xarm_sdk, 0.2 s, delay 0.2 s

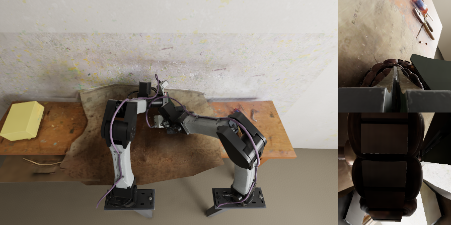R 374 -13 70, 67 -1 -74, 74 9 67, 77. L 419 21 82, 25 -91 -33, -57 -41 71, 0. Camera -122 47 834, 57 1 -82, -1 -100 -2
right.set_servo_cartesian([373.6, -12.6, 70.3, 137.7, 3.9, 93.1])
right.set_gripper_position(755)
left.set_servo_cartesian([419.3, 21.4, 81.6, 115.1, -38.2, -1.1])
left.set_gripper_position(0)

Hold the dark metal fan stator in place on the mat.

right.set_servo_cartesian([374.9, -11.4, 71.2, 137.3, 3.5, 93.1])
right.set_gripper_position(762)
left.set_servo_cartesian([417.3, 20.3, 82.4, 114.4, -38.2, -0.6])
